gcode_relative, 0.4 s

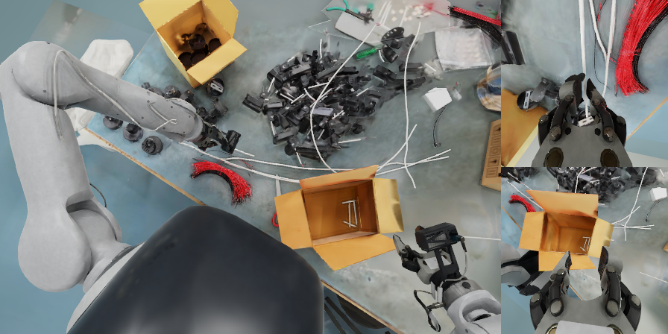R 363 -322 329, 47 52 -71, 75 -67 1, 51. L 360 254 67, 19 -24 -95, -98 -13 -17, 2. Camera 194 7 1017, 16 10 -98, 53 -85 0

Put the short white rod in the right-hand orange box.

T1 G91 G1 X-5.7 Y79.8 Z-12.6 A-4.5 B3.9 C6.8 S50.0
T2 G91 G1 X26.7 Y-42.2 Z37.1 A3.4 B-17.2 C-9.5 S0.0
